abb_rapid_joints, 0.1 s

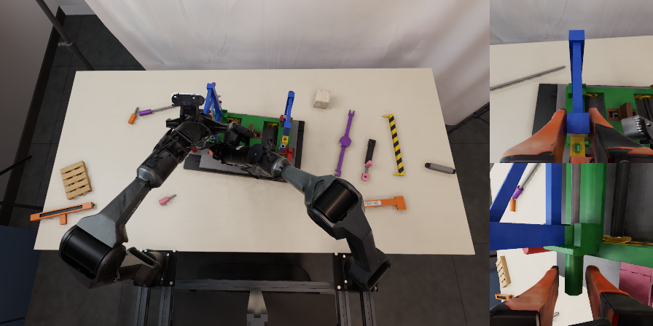R joints 46 122 -78 68 16 -1, 351 123 88, 33 65 -69, -9 -70 -71, 29. L joints -20 91 -68 21 32 -36, 397 138 240, 69 -14 -71, -12 -99 7, 18. Camera 2 -3 980, 33 3 -94, 2 -100 -3
T_ROB_R: MoveAbsJ [46.0,121.6,-78.2,68.0,16.4,-1.5], vmax, fine, tool0;
T_ROB_R: g_MoveTo 28.8;
T_ROB_L: MoveAbsJ [-20.0,90.6,-67.6,21.0,31.9,-36.4], vmax, fine, tool0;
T_ROB_L: g_MoveTo 17.9;

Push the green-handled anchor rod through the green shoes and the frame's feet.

T_ROB_R: g_MoveTo 29.0;
T_ROB_L: MoveAbsJ [-17.4,89.3,-66.2,14.7,29.2,-30.2], vmax, fine, tool0;
T_ROB_L: g_MoveTo 0.2;
